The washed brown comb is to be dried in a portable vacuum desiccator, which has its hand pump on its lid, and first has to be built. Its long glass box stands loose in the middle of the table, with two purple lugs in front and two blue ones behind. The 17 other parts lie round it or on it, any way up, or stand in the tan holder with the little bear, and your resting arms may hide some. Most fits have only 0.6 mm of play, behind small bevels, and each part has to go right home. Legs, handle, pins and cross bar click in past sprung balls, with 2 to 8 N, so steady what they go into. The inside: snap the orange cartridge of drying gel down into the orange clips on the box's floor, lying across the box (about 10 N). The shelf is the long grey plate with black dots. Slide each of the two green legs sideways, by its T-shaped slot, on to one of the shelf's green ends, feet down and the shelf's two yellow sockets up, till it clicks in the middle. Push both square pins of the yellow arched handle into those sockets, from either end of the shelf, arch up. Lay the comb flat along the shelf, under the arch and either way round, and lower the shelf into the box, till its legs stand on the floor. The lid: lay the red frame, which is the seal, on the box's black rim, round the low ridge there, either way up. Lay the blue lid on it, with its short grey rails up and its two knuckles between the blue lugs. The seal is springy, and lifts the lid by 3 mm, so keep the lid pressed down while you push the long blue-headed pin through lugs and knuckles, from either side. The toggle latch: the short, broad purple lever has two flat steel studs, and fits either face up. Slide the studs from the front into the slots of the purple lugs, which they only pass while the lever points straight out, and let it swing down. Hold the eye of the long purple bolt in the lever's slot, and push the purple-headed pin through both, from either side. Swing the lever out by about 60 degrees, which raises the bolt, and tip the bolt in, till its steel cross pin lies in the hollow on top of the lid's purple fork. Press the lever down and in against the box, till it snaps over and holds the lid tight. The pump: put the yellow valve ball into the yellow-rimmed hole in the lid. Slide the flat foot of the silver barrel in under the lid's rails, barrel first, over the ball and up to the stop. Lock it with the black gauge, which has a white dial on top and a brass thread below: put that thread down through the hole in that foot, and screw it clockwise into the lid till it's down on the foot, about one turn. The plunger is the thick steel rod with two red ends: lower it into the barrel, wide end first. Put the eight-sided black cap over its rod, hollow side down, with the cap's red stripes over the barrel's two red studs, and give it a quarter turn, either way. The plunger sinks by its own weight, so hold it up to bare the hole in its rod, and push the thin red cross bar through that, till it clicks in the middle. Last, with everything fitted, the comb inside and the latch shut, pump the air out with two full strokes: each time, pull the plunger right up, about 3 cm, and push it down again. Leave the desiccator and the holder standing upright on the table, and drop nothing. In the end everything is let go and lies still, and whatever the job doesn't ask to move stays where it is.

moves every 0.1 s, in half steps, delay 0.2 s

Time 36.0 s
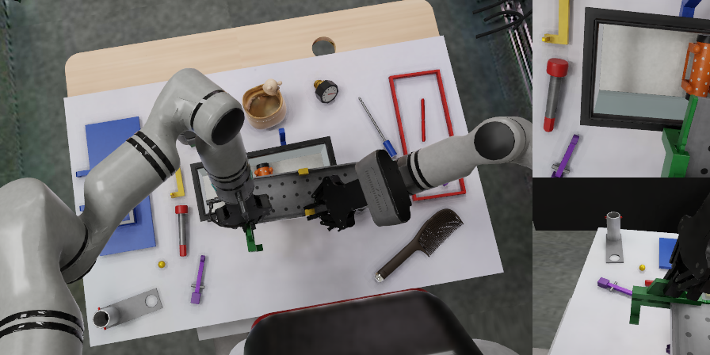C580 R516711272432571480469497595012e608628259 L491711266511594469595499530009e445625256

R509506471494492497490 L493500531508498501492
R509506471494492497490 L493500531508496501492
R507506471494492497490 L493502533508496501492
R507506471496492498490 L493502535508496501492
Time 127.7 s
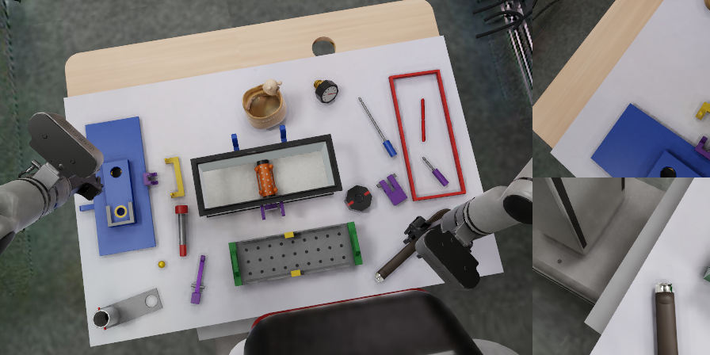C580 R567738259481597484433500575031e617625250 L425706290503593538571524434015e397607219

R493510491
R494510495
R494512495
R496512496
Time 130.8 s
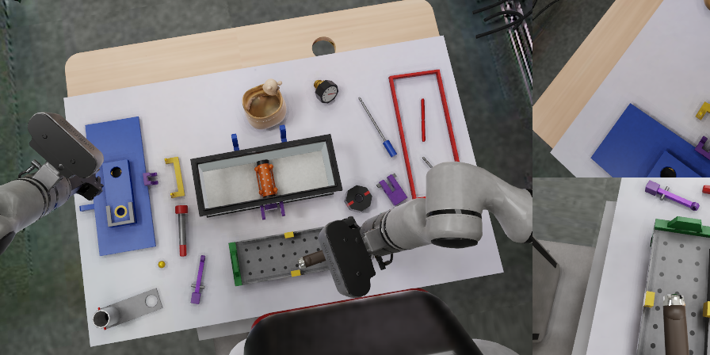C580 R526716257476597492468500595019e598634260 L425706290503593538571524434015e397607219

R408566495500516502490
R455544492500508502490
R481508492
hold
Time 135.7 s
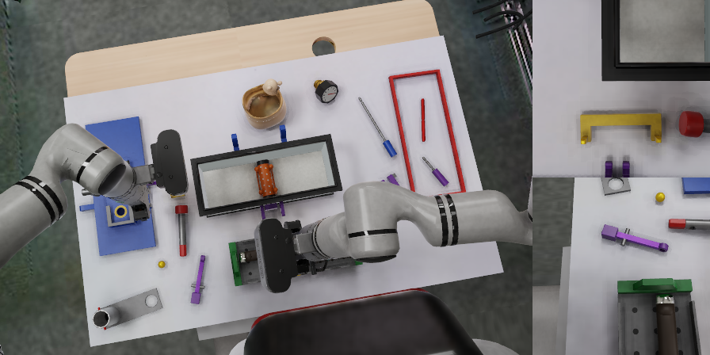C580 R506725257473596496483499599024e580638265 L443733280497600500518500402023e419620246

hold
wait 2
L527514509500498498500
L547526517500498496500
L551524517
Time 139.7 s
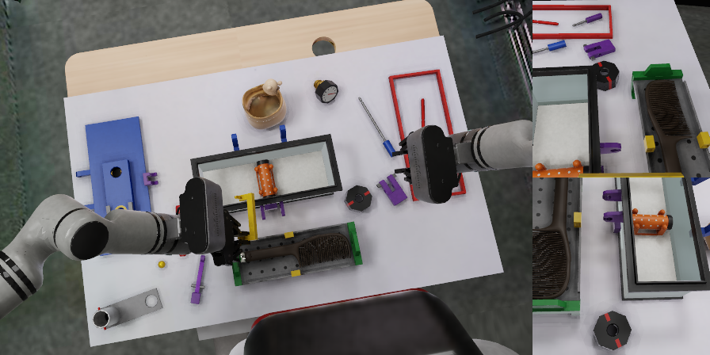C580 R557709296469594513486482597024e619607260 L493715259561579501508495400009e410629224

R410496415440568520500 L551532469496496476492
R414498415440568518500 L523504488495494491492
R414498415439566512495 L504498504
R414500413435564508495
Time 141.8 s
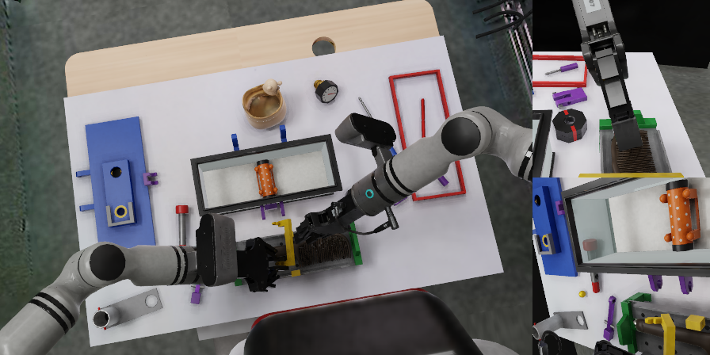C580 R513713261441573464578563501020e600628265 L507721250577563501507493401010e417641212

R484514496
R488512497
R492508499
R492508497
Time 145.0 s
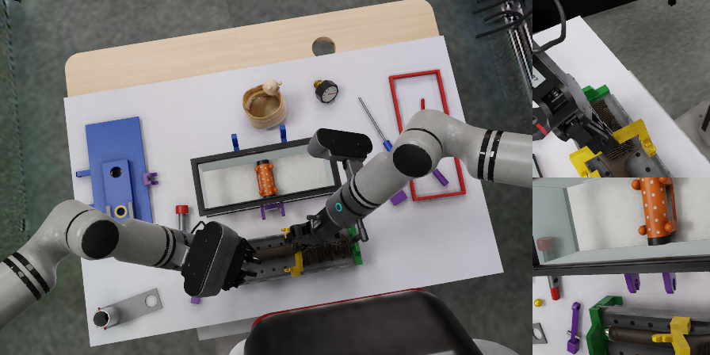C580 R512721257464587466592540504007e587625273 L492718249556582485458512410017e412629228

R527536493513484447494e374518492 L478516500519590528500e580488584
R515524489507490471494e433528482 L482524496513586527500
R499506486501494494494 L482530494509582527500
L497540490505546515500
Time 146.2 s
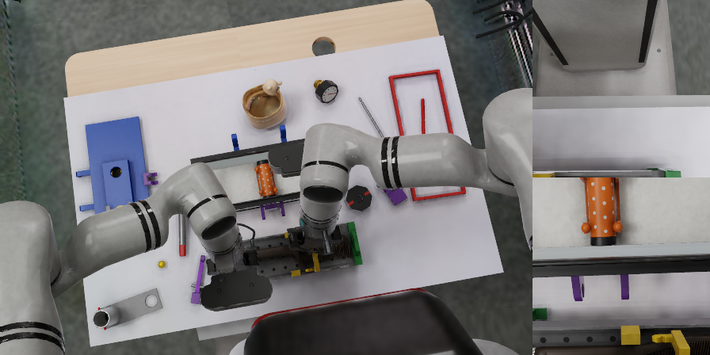C580 R519726257504597475599500517007e563623277 L485733247506596474401502484007e436630249

L502500498500500500494
hold
hold
hold
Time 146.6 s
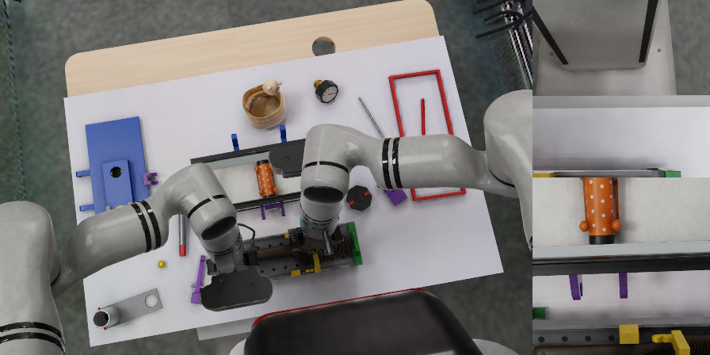C580 R519726257504597475599500517007e563624277 L485733246506597475401501483007e436630249

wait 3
R498504500
R496508500
R496510500
R498510500502500502494
R494506499
R492502499
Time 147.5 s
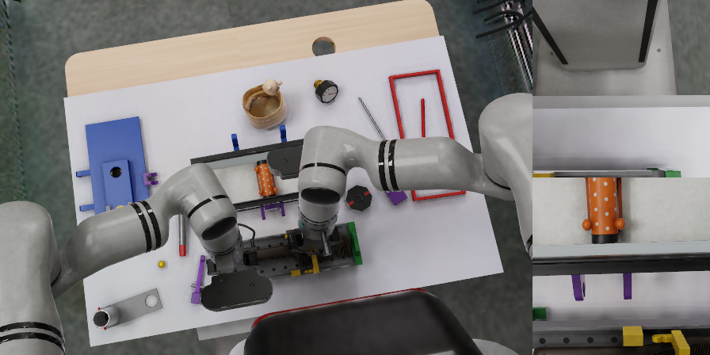C580 R519728257504597475598500518007e562625276 L485733246506597475401501483007e436630249

R490500501
R488498501
R490498501
R492498499
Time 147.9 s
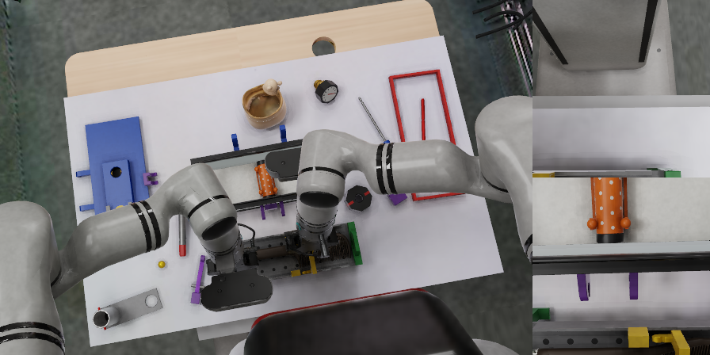C580 R517729256504597475598501518007e561625276 L485733246506597475401501483007e436630249

R492500501
R488500501
R486498499
R484498496
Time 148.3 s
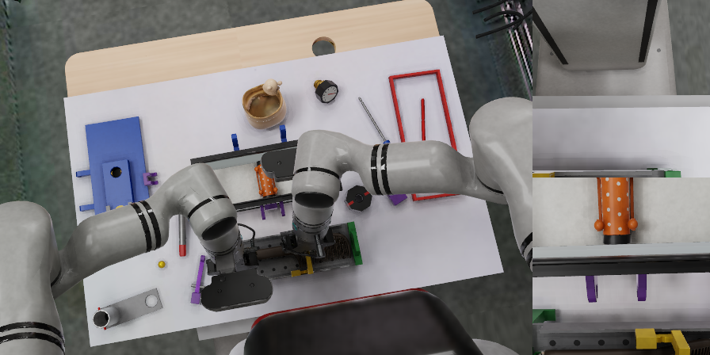C580 R516729256504597475598501518007e560625275 L485733246506597475401501483007e436630249

R486498499
R490498499
R490498499
R488498499
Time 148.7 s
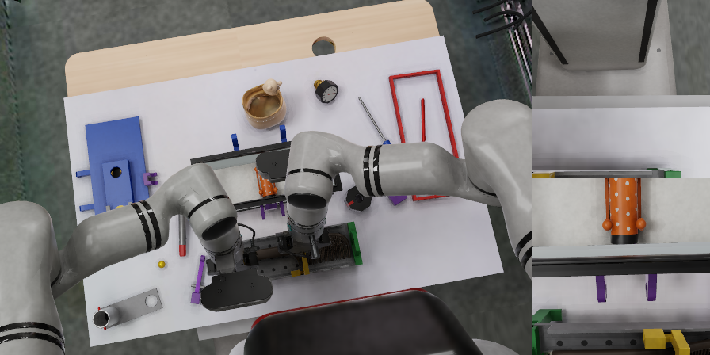C580 R514729256504597475598500518007e558626275 L485733246506597475401501483007e436630249

R486498499
R488498499
R492498499
R494498499
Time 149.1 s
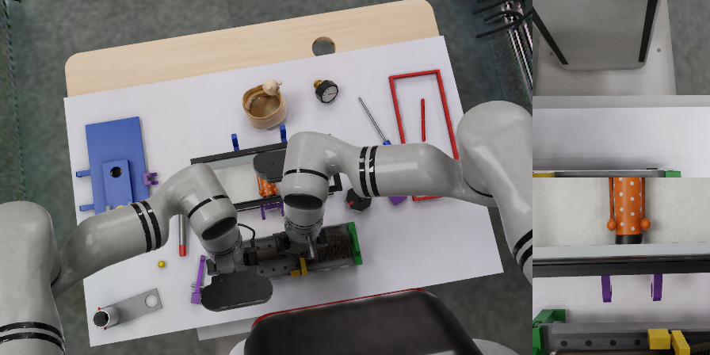C580 R513729256504597475598500518007e557626275 L485733246506597475401501483007e436630249

R496498500
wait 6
L502498498500500500514
L500496498500500500509
L500496500500500500506
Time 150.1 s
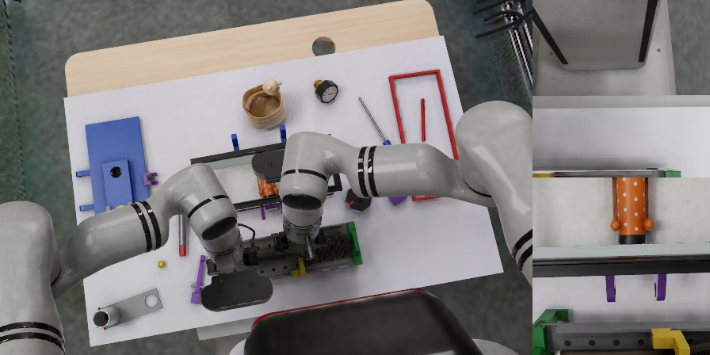C580 R513729256504597475598501518007e557626275 L485733246506597475401501483008e436630249

hold
L497474510
L496448516
L484428525504500498500
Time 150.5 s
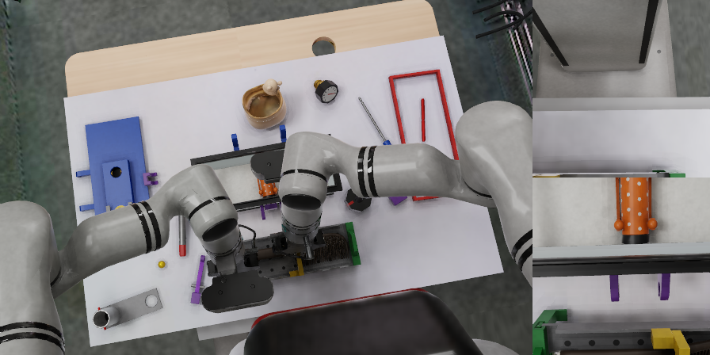C580 R512729256503597475598501517007e557626275 L485731246506596474401501483016e436629250

L469418527506498497500
R502470502 L433440548519494494500
R502438502 L405466563527490491500
R497404508 L387480567531486491500
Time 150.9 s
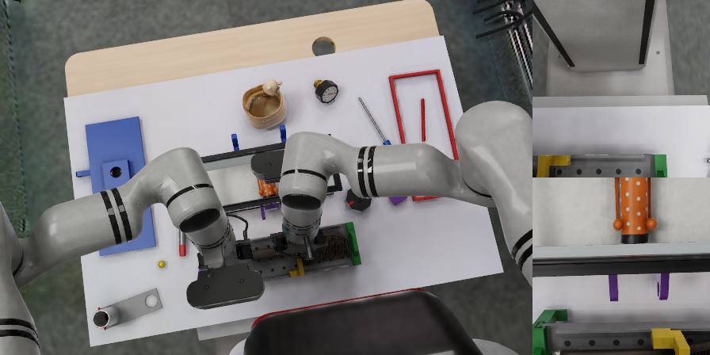C580 R512727255504597475598501518007e557624275 L482717251509597478402505483016e427621250

R501382508502498500494 L389482570531486491500
R496398522505466507494 L389482566529488491500
R493424535509438511494 L389482566529486489500e431470399
R486458537511430513494 L392482562529486489500e447476400
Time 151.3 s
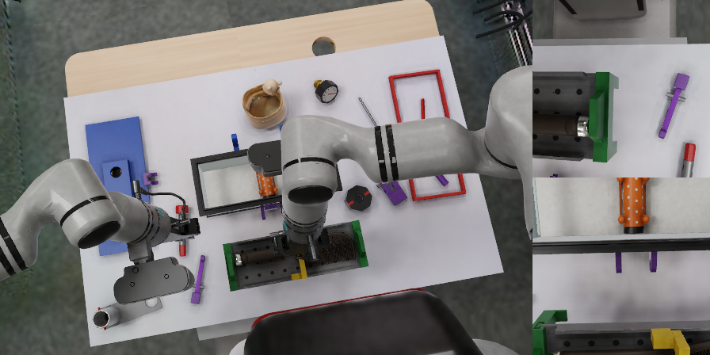C580 R512708255504597475597502523007e559615280 L462712264518598501404518480016e407613236

R485482535511426515494 L390484560529484489500
R485494533511426513494 L433492532515488493500
R485498535511426513494 L473498505502492498500
R485500535511426511494e492502497
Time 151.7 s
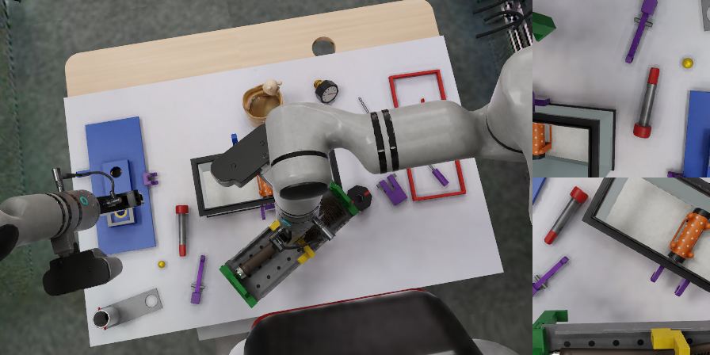C580 R509700262505599485570508571007e556607282 L442709277525594522407530478016e397608219

R485500535511428509494e492502497
R483500531509426507494
R483500532510426505494
R483500532512426503494
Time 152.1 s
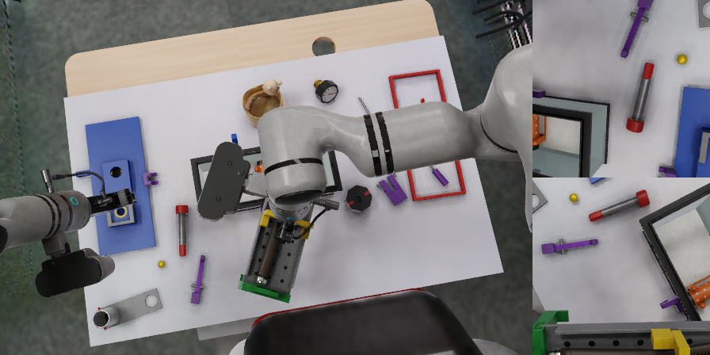C580 R507700269503600494519505598007e554606282 L441709277525594523408530476016e396608217

R485500533512426501494
R483498532512426499494
R483498532512426499494
R483498532512424497494e490498497
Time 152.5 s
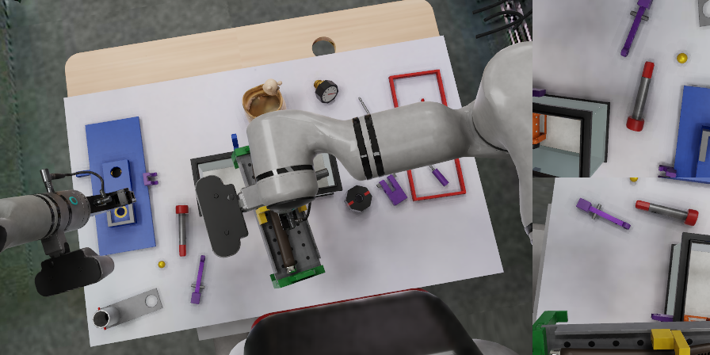C580 R504700275503600504462498592007e551604282 L440709277525594523408530476016e396607217

R483498534513426495494e490500497
R483500532513426493494
R483500532513426491494
R483500532513426491494
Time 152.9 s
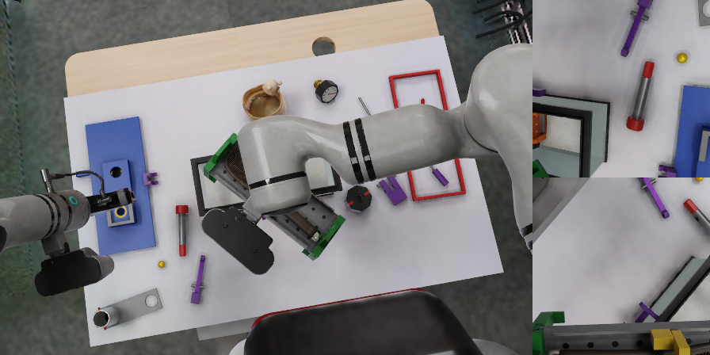C580 R501700282501599513417493555007e549603281 L440709277525594523408530476016e396607217

R483500534515426491494
R490500521509460495494
R495498510502494498494
R496498504
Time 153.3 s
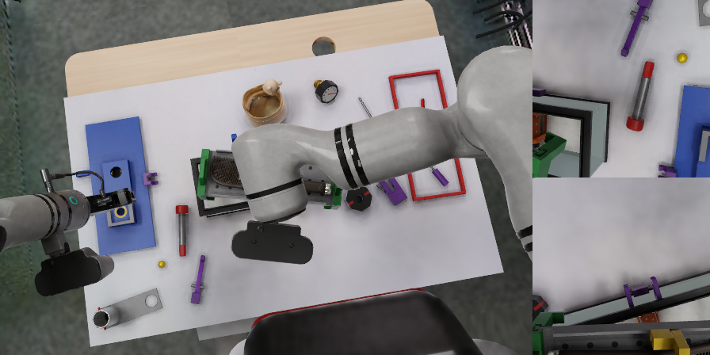C580 R498700287499598522400497506007e547601281 L440709277525594523408530476016e396607217

hold
R493518511506472497494
R488536523511446493494
R492526515506468497494
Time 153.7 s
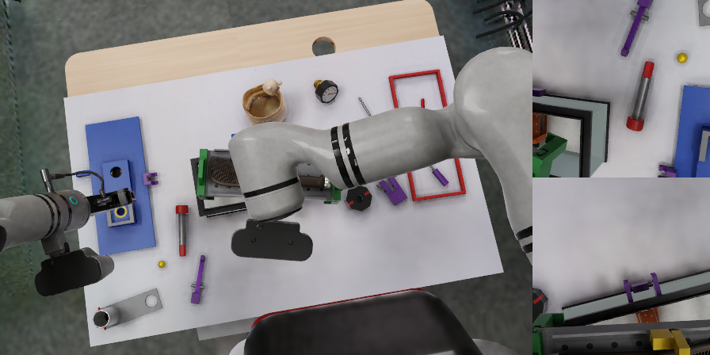C580 R497701288499597523400498500007e546601280 L440709277525594523408530476016e396607217

R496508504
hold
hold
hold
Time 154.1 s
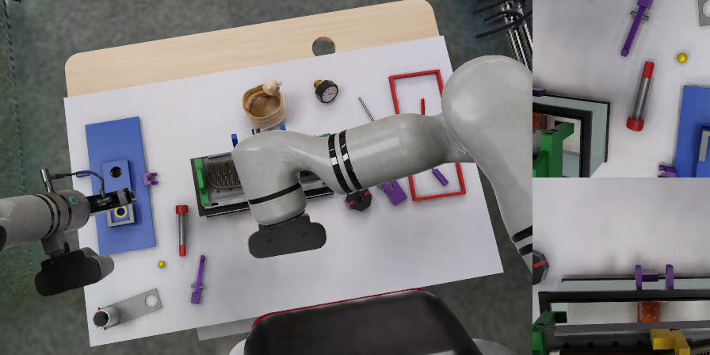C580 R496705291496597526402501481007e546602280 L440709277525594523408530476016e396607217

hold
R500502502500500502494
R502504502502500504494
R504508502
R502510502e510522499
R500510502e510524499
R502510498
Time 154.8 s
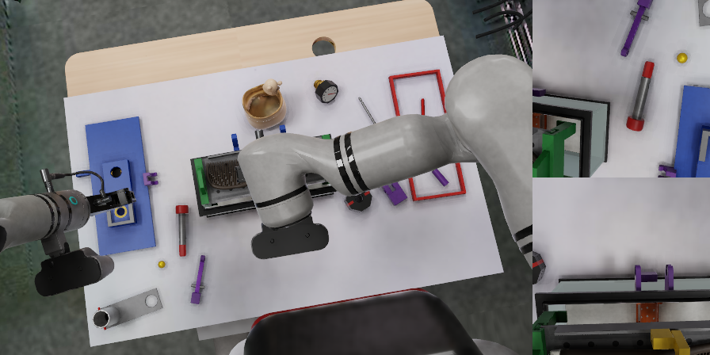C580 R496706291494596527402499481007e547604280 L440709277525594523408530476016e396607217

R500506500
R500506500
R500508500
R500512500
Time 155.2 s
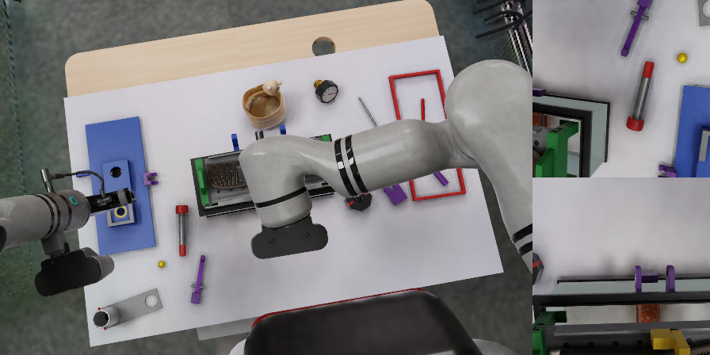C580 R496707291494596527402499481007e548607280 L440709277525594523408530476016e396607217

R500510500e506520497
R500512500e508522497
R502514500
R500512500
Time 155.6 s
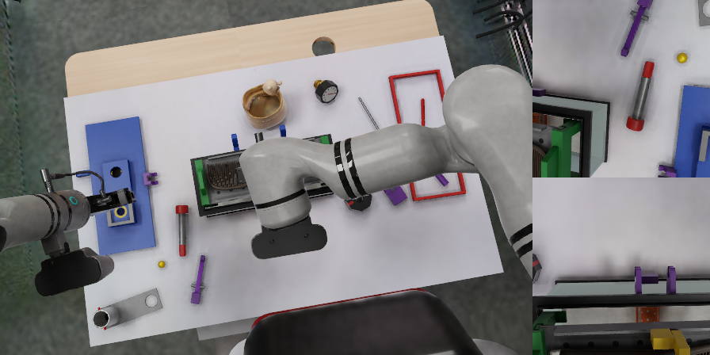C580 R496709291494596527402499481007e548609279 L440709277525594523408530476016e396607217

R500512500
R500512500
R500512500
R500508500
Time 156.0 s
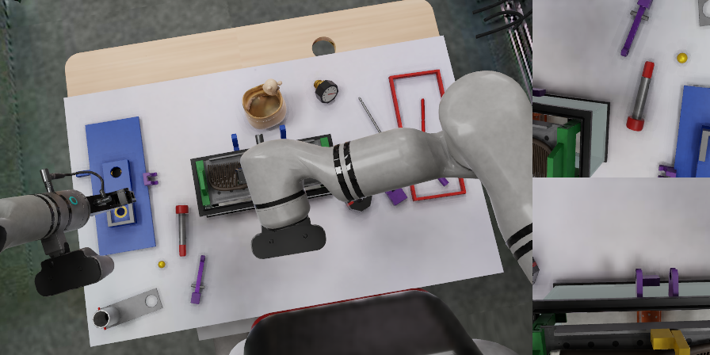C580 R496712291494596527402499482007e548611279 L440709277525594523408530476016e396607217

R500508500
R500510500
R500512500
R500514500e507518495
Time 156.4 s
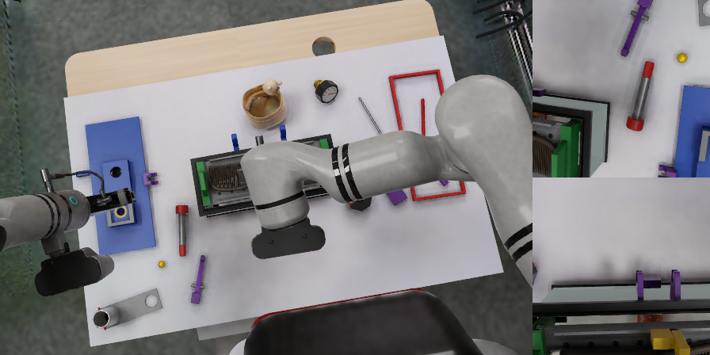C580 R496714291494596527402499482007e548613278 L440709277525594523408530476016e396607217

R500514500e507520495
R502514498
R500512498
R500512500
